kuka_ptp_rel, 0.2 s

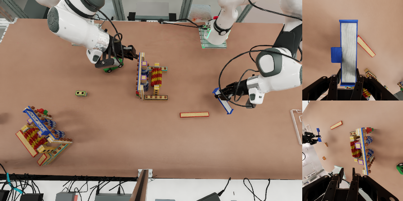R joints 15 2 22 -118 43 124 20, 410 -67 339, -19 58 -79, -20 -81 -55, 28. L joints 12 15 -13 -122 -31 124 -28, 534 414 168, -11 -46 -88, 74 -63 24, 44. Camera 839 24 935, -32 0 -95, -1 100 0

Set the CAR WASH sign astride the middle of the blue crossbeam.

R: PTP_REL {A1 0.96, A2 2.17, A3 0.16, A4 4.74, A5 -6.04, A6 -2.93, A7 6.62}
R: GRIP(28.6)
L: PTP_REL {A1 -0.24, A2 -1.19, A3 -1.40, A4 -1.29, A5 -2.81, A6 -0.43, A7 3.35}
L: GRIP(4.3)
